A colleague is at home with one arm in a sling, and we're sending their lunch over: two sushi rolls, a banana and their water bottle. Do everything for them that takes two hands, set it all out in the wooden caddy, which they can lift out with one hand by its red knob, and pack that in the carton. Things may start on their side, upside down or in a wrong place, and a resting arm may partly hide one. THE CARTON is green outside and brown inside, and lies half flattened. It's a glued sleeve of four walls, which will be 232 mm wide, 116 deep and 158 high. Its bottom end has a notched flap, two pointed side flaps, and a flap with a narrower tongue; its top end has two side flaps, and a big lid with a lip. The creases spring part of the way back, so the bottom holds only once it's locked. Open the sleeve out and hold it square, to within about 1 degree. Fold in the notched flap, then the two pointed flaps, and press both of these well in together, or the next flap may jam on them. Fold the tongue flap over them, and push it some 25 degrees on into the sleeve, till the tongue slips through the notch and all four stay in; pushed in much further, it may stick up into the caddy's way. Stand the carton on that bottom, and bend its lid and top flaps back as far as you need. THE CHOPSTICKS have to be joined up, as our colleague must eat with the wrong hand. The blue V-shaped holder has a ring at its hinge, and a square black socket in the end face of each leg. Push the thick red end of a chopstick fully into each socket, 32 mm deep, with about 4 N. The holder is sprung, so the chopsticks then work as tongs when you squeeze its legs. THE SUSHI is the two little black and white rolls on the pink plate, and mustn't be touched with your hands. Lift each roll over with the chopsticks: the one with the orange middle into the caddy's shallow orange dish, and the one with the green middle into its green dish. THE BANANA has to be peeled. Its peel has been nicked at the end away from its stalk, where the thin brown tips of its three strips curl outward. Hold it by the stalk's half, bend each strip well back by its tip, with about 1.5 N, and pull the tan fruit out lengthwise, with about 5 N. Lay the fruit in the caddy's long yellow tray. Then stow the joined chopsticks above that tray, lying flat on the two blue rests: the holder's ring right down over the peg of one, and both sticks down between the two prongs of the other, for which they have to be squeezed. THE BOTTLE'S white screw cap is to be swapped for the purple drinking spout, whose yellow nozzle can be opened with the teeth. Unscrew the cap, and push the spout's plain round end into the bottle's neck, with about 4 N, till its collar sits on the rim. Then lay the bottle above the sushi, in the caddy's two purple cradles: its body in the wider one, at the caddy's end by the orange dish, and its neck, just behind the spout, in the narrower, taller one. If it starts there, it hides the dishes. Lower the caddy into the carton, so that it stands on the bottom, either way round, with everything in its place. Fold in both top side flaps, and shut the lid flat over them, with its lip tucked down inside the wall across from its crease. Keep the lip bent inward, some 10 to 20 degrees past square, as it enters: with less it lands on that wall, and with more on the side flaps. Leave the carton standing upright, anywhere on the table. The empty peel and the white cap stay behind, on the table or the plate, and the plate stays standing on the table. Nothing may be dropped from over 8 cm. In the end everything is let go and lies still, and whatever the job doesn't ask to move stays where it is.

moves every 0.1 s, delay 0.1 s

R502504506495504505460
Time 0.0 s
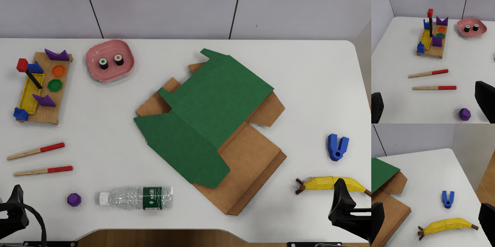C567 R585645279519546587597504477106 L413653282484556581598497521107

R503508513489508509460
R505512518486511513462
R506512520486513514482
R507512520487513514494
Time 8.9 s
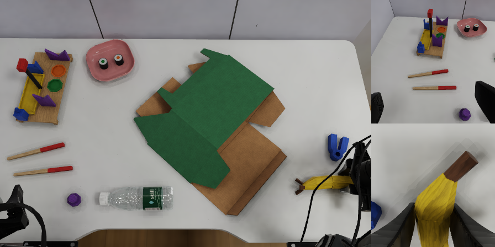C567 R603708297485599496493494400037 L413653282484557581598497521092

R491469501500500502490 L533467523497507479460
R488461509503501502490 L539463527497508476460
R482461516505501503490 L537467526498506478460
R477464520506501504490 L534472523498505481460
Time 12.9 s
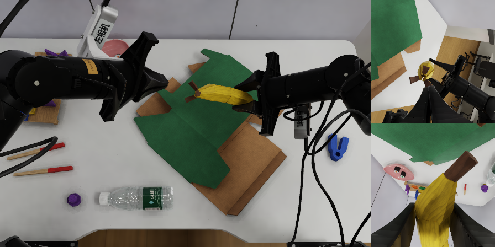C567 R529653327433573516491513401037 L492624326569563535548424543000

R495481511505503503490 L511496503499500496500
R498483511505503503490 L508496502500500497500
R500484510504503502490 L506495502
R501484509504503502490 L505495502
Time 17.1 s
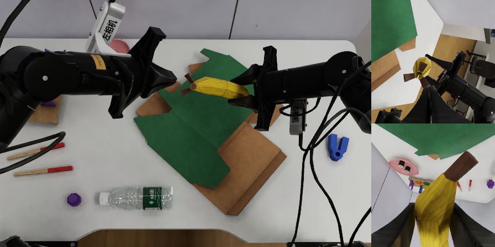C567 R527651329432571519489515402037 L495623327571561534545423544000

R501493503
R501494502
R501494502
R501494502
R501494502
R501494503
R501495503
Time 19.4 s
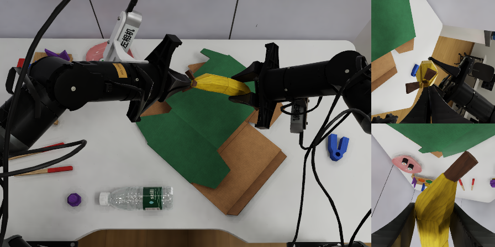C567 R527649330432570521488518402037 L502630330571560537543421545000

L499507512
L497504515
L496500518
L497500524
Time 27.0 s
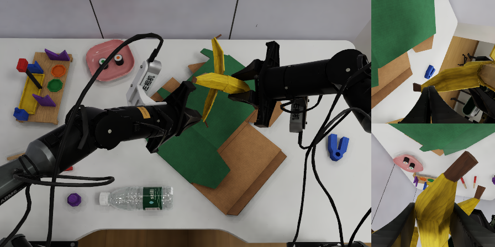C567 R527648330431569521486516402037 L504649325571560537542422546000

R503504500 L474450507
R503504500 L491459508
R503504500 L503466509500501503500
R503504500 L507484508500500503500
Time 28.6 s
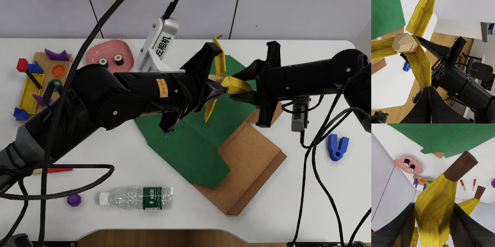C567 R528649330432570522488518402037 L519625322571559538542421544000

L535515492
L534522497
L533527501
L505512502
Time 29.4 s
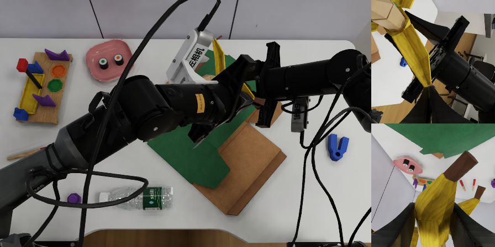C567 R528649330432570521487517402037 L524624320571560537543421545000

L478492497
L489502498
L493505498499500503500
L493504499
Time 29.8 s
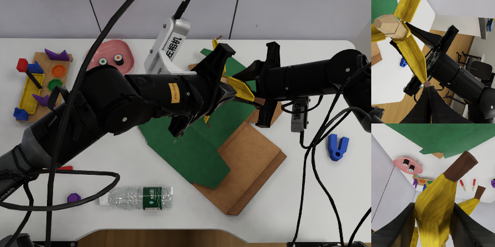C567 R528649330432570521487517402037 L520621320571559537542421544000

L493504499
L493503499
L493503499
L493503499
L493503500
L493503500
L493503500
L493503499
L493503499
L494502499
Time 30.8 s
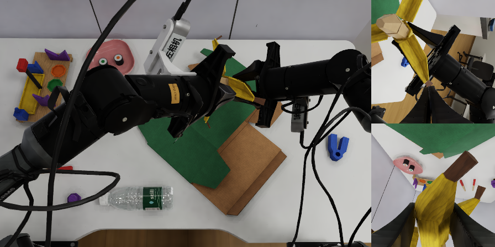C567 R528649330432570521487517402037 L519622319571560537543422545000

L495501499
L495501499
L495501499
L495501500
L495501500
L495501500
L495501499
L495501499
L495501499
L496500500
L496500500
L495503501495499496540
L494505502489499491540
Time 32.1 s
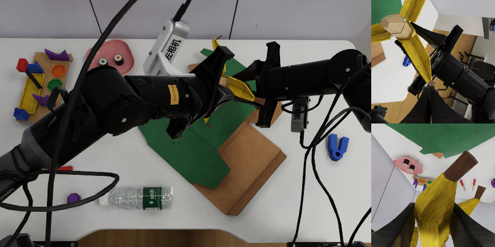C567 R528649330432570521487517402037 L519622319571561536543422545006

L495506503484498487538
L497504503483498484518
R508495492507502504490 L497502503483498483506
R515491486513503508490 L497501503484498484500
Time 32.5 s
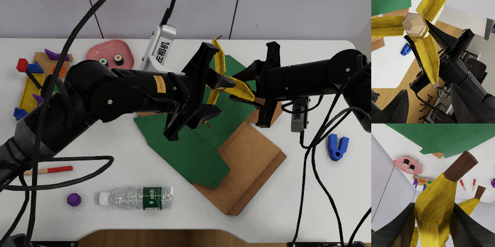C567 R528649329431569522487518402037 L517626320579556526531428562050

R514493488512503507490 L498499503490499488500
R515494491513503507490 L498499502491499490500
R515495492512504506490 L497499503492498491500
R515495491512504506490 L497500503491498491500
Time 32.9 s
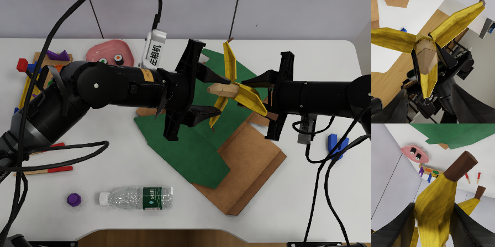C567 R532646324426560532483529406037 L516627321584550520523433571050

R512496493510503505490 L497500502493499492500
R508499497506502503490 L497501502490499490500
R504501499 L496503502486499488500
R503502501 L497503501489499491500
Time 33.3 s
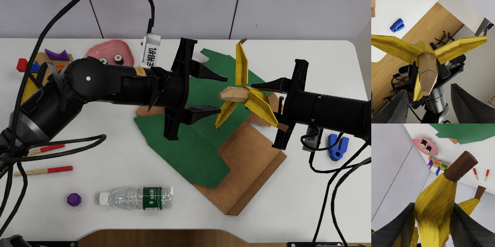C567 R535645322424552540479538410037 L515628322589543518514439578050

R503503501 L498504500488500490500
R503504501 L498507500486500489500
R502504501 L499507499488500491500
R502504501 L498508500486500490500
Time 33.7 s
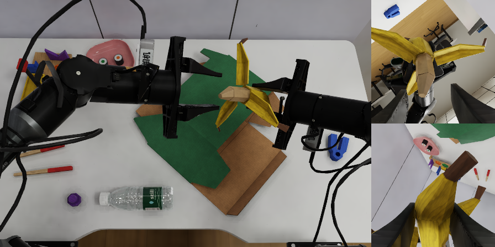C567 R535645322424552540479539410037 L514629323593534516504448586050

R502503501 L498508501485500489500
R502504501 L499508499488501491500
R502503501 L500506499492501495500
R502503501 L500503498496501498500
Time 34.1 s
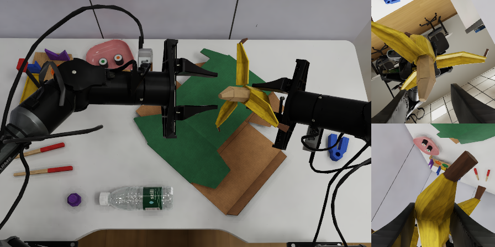C567 R535645322424552540479539410037 L513631324596526514498460591050

R502504501 L500503498
R502504501 L501503497
R502503501 L501503497
R502504501 L501504497
R502504501 L500504498
R502504501 L500504498
R502504501 L500503498
R502504501 L501503497
R502503501 L501503497
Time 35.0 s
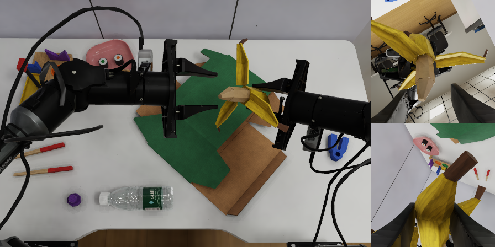C567 R535645322424552540479539410037 L513631324596525513498460592050

R501502501 L500504497
L500503498
L500503498
L501503497
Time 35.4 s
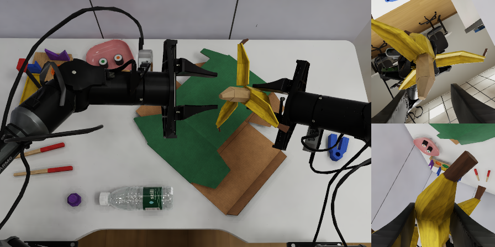C567 R535645322425552541479539410037 L513631324596525513498461592050

L501503497
L500503498
L500503498
L500503497
L501503497
L501503497
L500503497
L500503498
L500503498
L500503497
L501503497
L501503497
L500503498
L500503498
L500503498
L501503497
L501503497
L500503497
L500503498
L500503498
L501503497
L501503497
L501503497
L500503498
L500503498
L509505499
L517506500
L517506501
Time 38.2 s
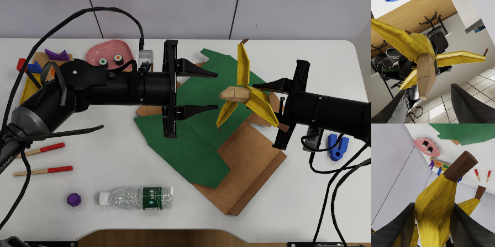C567 R536645322425552541478539410037 L515632324596526512499462592050

L517504502
L515502503
L515502503
L513502503
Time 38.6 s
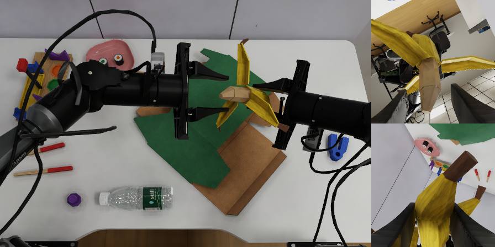C567 R536645322425552541478539410037 L519633324596526512499462593050

L510501502
L509501501
L510501501
L511502501
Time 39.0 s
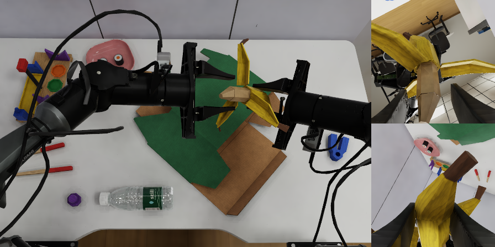C567 R536645322425552541478539410037 L522634325596526512499462593050

L510502501501500499500
L507501501
L504500501
L503500501500500500460
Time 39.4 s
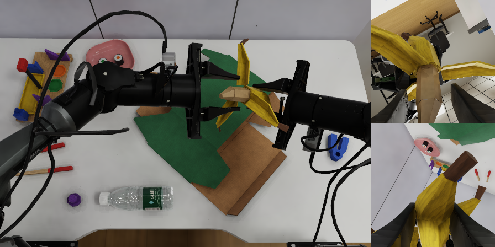C567 R536645322425552541478539410037 L524634325596525513498461592050

L503500500500500500460
L503500500499500500465
L502500500499501500474
L502500500499501500475
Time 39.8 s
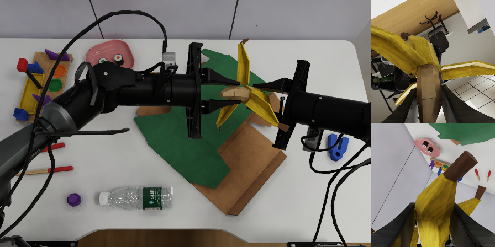C567 R536645322425552541478539410037 L524634325596525513498461592027

L502500500500501500475
L502500500
L502500499
L502500499
L502500500
L502500500
L502500499
L502500499
L502500500
hold
L502500499
L502500499
L502500499
L502500500
L502500500
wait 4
L493494497
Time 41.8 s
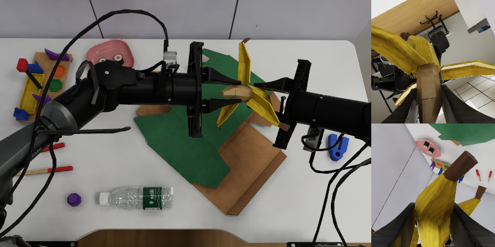C567 R536645323425552541477539411037 L524634326596525512498461592027

L486488496
L480482494
L476477493
R504501502 L473474493
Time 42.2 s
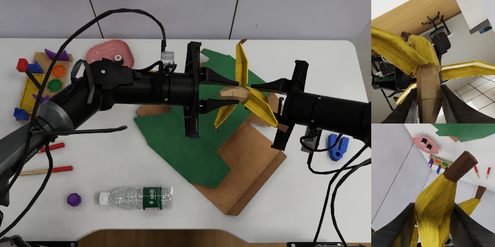C567 R534644321422550539478536409037 L522633324596527511500463593027

R508503504501502497490 L470470493
R510506506502503495490 L468468494503499498490
R514509508503504493490 L465465494504499499490
R518512510504505491490 L463463495505499499490
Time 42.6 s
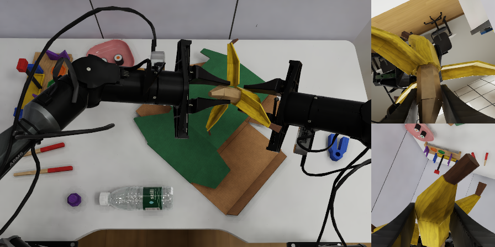C567 R530641319418545535479532408037 L518630322596527510500467594027

R522516513504506490490 L461461495506499498490
R527519516504507488490 L466465498507498498490
R530522519505509487490 L471468501507498498490
R533526521505510485490 L475471503508497498490
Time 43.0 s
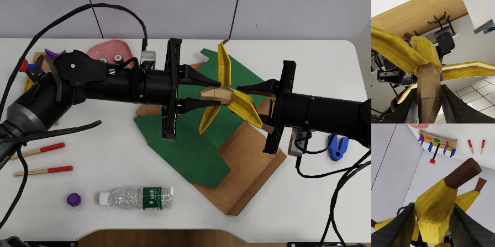C567 R526637316414541530482531407037 L514626320596528506503469595027

R534527522505510485490 L476472504508497497490
R534528522505511485490 L476472504508496497490
R534528522505511485490 L476473504508496497490
R534528522504511484490 L477473504508496497490
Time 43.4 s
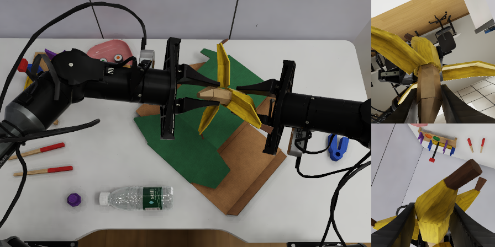C567 R526637316414540530482531407037 L514626320596529506503469595027

R534528522504511484490 L477473504508496497490
R534528522504511485490 L472467503508496497490
R534528522504511485490 L467462501508496497490
R535528522504511485490 L464457500508496497490
R536529523504511484490 L461453499508496498490
R538532525505512483490 L459451499509495498490
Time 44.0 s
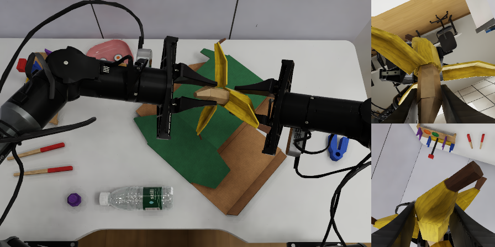C567 R525635315412538528483530406037 L512624319596529504505470595027

R540536526504513482490 L458449499509495497490
R542539528504514481490 L461452500509494496490
R544542530504515480490 L464456501509494496490
R546544531504516479490 L467458502510493496490
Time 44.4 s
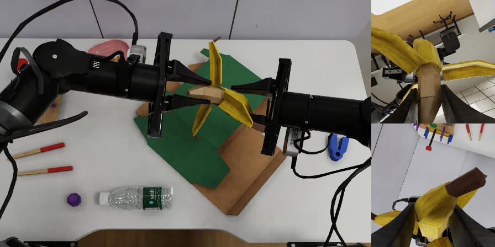C567 R523632314410535526485530406038 L509622318595530502507471596027

R547545532504516479490 L468458503510493496490
R547545532504517479490 L468458503510493496490
R547545532504517479490 L468458503510493495490
R547545532504517478490 L469459504510493495490
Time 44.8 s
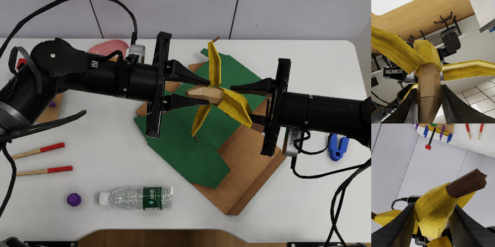C567 R523632314410534525485531406038 L509622318595531502507471595027

R547545533504517478490 L469459504510492495490
R547545533504517479490 L469459504510492495490
R547546533504517479490 L469459504510492495490
R547546532504517478490 L469459504510492495490
R548545533504517478490 L469459504510492495490
R548545533504517479490 L469460504510492495490
R547546533503517479490 L469460504509492495490
R547546533503517478490 L469460504509492495490
R548545533504517478490 L469460504509492495490
R548546533503517479490 L469460504509492495490
R548547533503517479490 L469460504509492495490
R547547533503517478490 L469460504509492495490
R547546532503517479490 L470461504509492495490
R549546532498517482490 L475475509509492499490
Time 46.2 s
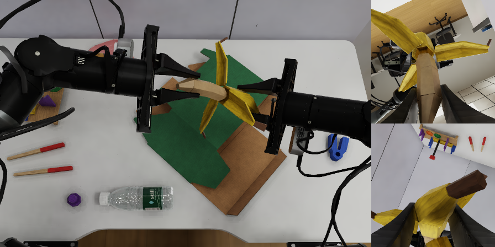C567 R532642320421548537479537409038 L501613321595527512499464593027

R537528522494512494490 L484504516506493505490
R536524522492512498490 L483521526505491509490
R526518515493509499490 L486519521504493507490
R526518514493508499490 L484522525504491508490
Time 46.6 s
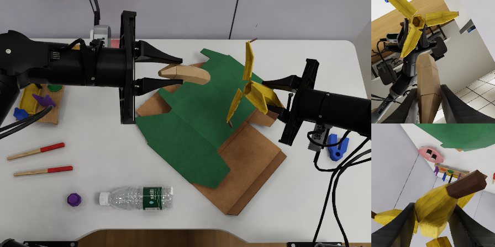C567 R542650327428554543470531410038 L497615325593532518497459591027

R529520516492509499490 L481526528505490509490
R534523519490511500490 L478530533505489511490
R526516515493509499490 L483524526504491508490
R527515516493509499490 L481524525504491509490
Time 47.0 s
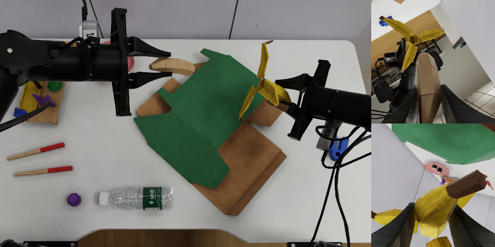C567 R551656331432558544462523411038 L491622333587540528493454589027

R530517518492510499490 L477525526505491510490
R536520521490512500490 L473529530506490512490
R527515515493510500490 L479523524504492509490
R528516515493510499490 L477523523504492509490
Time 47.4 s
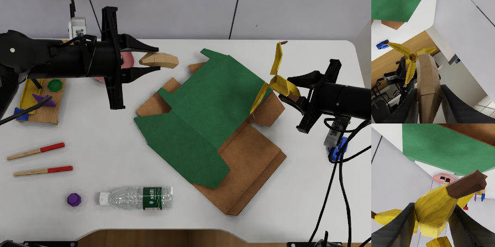C567 R558661336435561545454516413038 L486627339581546535491450586027

R531518518492511499490 L474524523505492510490
R538521522491513499490 L469527526506491512490
R530516517493510498490 L476522521505493510490
R530516516493510498490 L474521520505493510490
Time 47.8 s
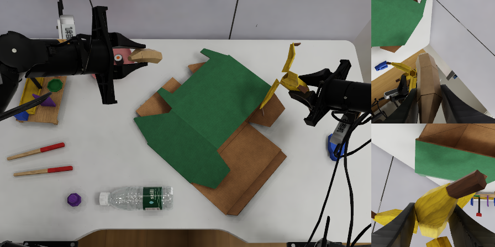C567 R566667341440565546445507417038 L477635346572553544490445583027

R533518518492511498490 L471522521505493512490
R538522521491513499490 L466525523506492513490
R531517516493511499490 L473520519505493510490
R531516515493510499490 L472519518505494511490
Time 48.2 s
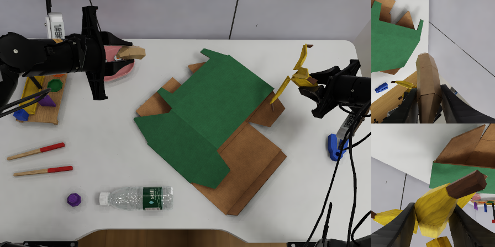C567 R574672346443569545438501422038 L470640351564558550491440580027

R533518517492511498490 L469520518505494512490
R538521520490513498490 L464522520506493514490
R530516515493510498490 L471518515505494511490
R531516515493511499490 L470517515505495512490
